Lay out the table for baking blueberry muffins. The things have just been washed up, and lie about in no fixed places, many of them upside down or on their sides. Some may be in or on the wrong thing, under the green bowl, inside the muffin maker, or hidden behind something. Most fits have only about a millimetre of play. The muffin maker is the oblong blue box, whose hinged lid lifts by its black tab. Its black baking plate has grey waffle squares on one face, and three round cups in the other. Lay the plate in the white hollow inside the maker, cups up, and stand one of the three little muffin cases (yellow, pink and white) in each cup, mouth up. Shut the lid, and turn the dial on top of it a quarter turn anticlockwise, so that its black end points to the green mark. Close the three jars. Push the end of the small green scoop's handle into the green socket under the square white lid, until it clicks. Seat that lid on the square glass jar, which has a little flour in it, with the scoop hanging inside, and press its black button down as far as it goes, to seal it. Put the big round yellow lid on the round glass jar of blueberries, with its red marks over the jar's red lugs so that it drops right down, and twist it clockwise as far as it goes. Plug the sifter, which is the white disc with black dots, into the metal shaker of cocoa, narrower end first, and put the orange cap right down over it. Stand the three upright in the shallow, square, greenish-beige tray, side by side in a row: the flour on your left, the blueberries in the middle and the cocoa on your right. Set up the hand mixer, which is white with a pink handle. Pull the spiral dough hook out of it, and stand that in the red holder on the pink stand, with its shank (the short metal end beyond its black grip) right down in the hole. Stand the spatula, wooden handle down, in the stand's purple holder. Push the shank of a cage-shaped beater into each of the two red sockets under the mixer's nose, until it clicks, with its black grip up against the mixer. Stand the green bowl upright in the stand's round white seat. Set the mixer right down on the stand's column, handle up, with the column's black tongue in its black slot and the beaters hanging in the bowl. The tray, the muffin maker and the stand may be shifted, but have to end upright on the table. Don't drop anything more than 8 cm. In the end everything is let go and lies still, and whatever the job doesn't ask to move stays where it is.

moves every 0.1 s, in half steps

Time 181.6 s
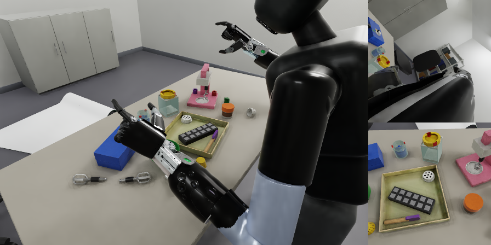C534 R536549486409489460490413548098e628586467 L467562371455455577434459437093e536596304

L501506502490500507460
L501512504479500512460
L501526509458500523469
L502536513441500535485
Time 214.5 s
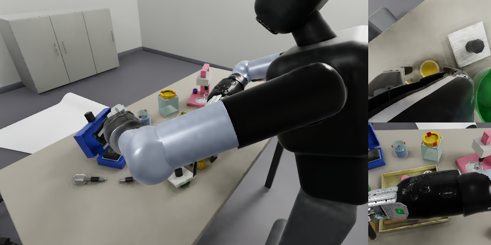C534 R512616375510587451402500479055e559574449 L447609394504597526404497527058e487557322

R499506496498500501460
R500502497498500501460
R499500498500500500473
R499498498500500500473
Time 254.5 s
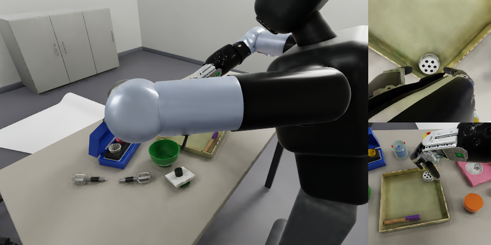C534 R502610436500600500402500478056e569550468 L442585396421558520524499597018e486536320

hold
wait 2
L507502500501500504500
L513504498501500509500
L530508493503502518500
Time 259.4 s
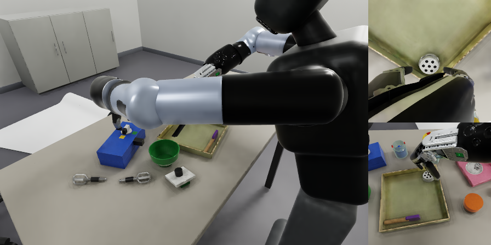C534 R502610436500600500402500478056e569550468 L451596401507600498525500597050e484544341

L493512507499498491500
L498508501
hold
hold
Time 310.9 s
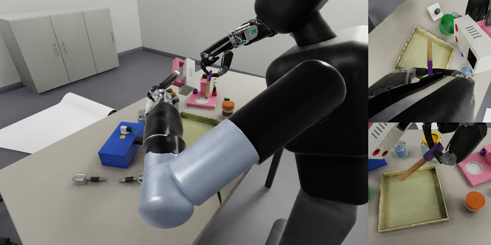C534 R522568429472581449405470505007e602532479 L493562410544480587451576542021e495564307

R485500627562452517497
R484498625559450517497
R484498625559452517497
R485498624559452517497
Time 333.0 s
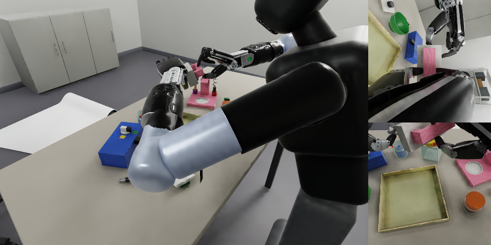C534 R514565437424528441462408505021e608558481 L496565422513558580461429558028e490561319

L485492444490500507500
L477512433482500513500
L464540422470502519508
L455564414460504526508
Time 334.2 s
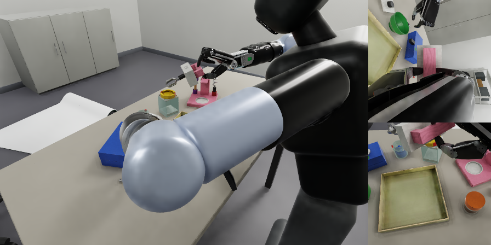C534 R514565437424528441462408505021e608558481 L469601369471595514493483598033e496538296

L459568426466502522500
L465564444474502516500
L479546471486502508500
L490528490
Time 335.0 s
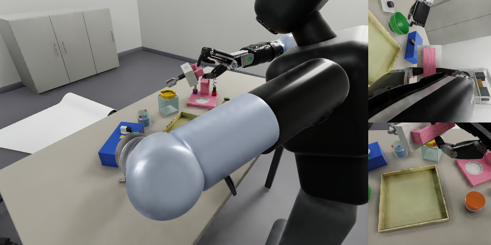C534 R514565437424528441462408505021e608558481 L463612360461592500495498600033e496542297

hold
hold
hold
hold
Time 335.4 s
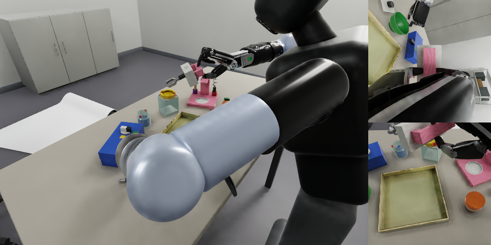C534 R514565437424528441462408505021e608558481 L463613360462592500495498600033e496542297

hold
hold
hold
L500506500
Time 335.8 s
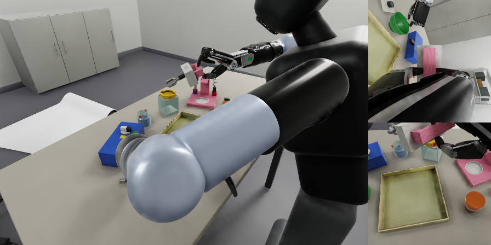C534 R514565437424528441462408505021e608558481 L463613360462592500495498600033e496542297

L497510500
L492516499
L492522499
L493518500
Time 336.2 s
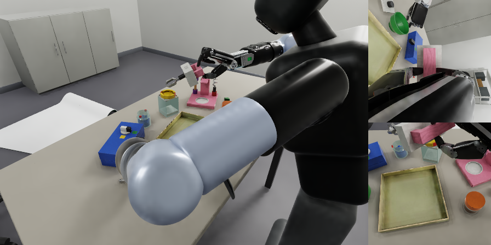C534 R514565437424528441462408505021e608558481 L461616360462592500495498600033e495545297

L494514499
L496506501500500500465
L497502500500500500465
L498500501500500500491
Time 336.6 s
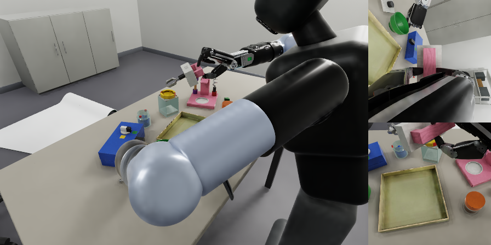C534 R514565437424528441462408505021e608558481 L461617360462592500495499600013e495545298

L500500500500500500491
L500500500500500500491
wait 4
L498490501
L498482501
L500454500
L500432500
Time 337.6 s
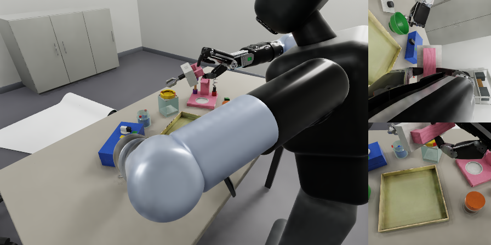C534 R514565437424528441462408505021e608558481 L461611359462593499495499600013e496541296

L498402501
L501384502
L502376503
L506376505502498499491
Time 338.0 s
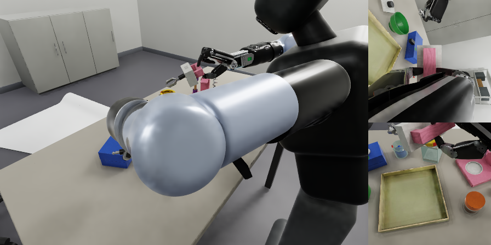C534 R514565437424528441462408505021e608558481 L462587359463593499494499600013e499528293

L530406518509492479491
L554438530516486461491
L578472543522482445491
L592490552528478436491
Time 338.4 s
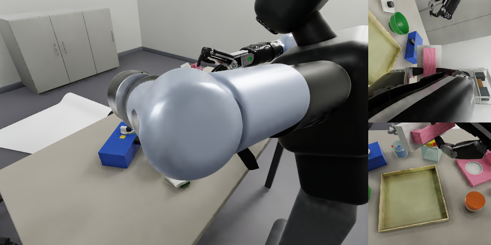C534 R514565437424528441462408505021e608558481 L475576367496599510479489597013e501523293

L596500554529474430491
L595502553527474429491
L585502550525476428491
L574502548523476426491
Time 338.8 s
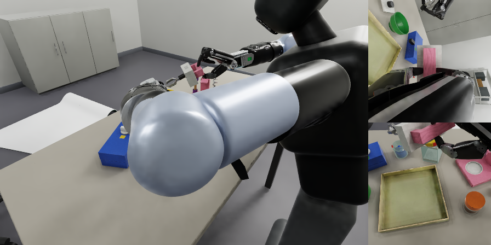C534 R514565437424528441462408505021e608558481 L492576377537588530457488589013e499528293

L565502547523474426491e490568503
L563502546521474426491e494578502
L556502544520474424491
L552502541521476426491
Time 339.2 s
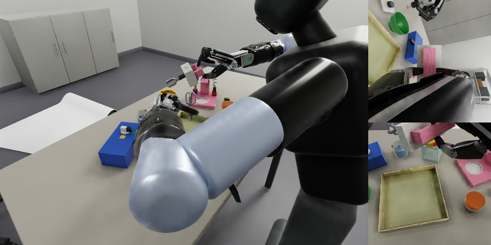C534 R514565437424528441462408505021e608558481 L506576388571544555436507576013e498545294

L536502536520476424491
L521502529516476422491
R507500485500492503490 L507502527514476423491
R512502469498484504490 L504502526514476423491
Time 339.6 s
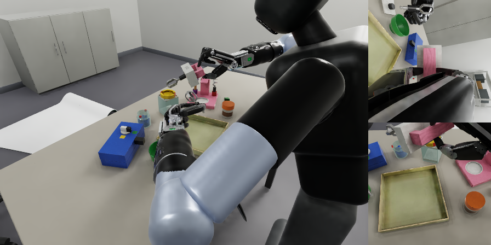C534 R515565435426527438463407504021e608558481 L510576394571494571436537567013e501562296

R523504439494470509490 L499502523514478423491
R531504416492460516490 L494502519514478423491
R525504433494466512490 L483502514513478422491e549572507
R518504453495478506490 L477502509512482420491e552566507
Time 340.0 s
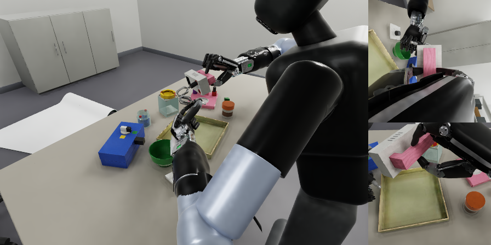C534 R520566422441518421470404500021e604561480 L508576398543452577456563564013e509576298

R508502477498490504490 L470502507510484421491
R504500492 L469502505510484421491
L482500506508486435491
L496496508505490449491
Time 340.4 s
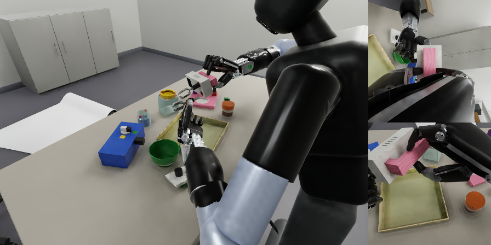C534 R520566420444517419471404500021e604562480 L503576400504435576487575565013e518585300

L504494509503494470491
L510494507502496489491
L508498504
hold
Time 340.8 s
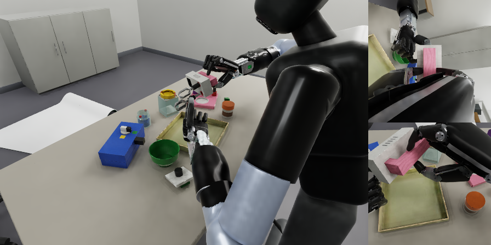C534 R520566420444517419471404500021e604562480 L505575401496434575492575566013e520588301

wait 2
L500500500
L504498502
L505498504
L507498503
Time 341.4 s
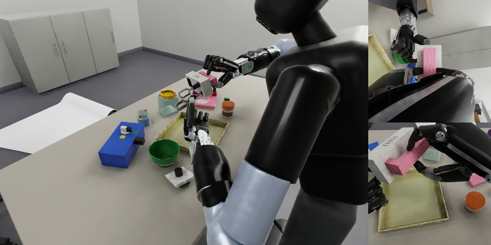C534 R520566420444517419471404500021e604562480 L505575402496434575492575565013e520588301

L507496503
L505496504
L505496504
L505496504
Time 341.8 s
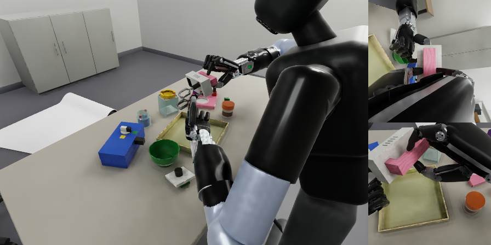C534 R520566420444517419471404500021e604562480 L506575402496434575492575565013e521589302

L505496504
L508496504
L508496504
L508496504
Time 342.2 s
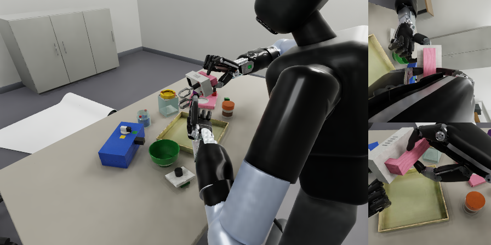C534 R520566420444517419472404500021e604562480 L508574403496434575492575565013e521589302

L504496502
L504496502
L505496504
L506496505
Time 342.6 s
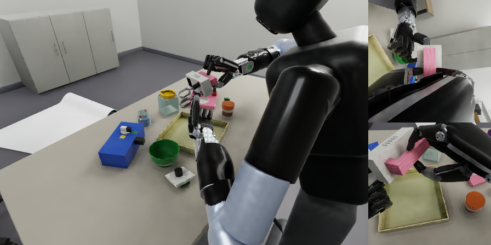C534 R520566420444517419472404500021e604562480 L509574403496434575492575565013e521590303

L505496504
L505496504
L507496503
L508496504
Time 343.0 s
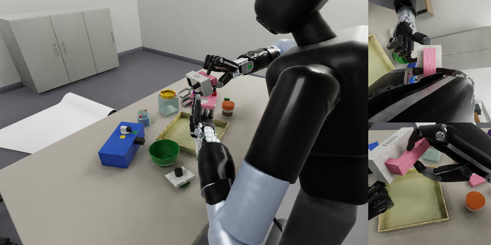C534 R520566420444517419472404500021e604562480 L510574404496434575492575565013e521590303

L508496504
L505496504
L504496502
L507496503
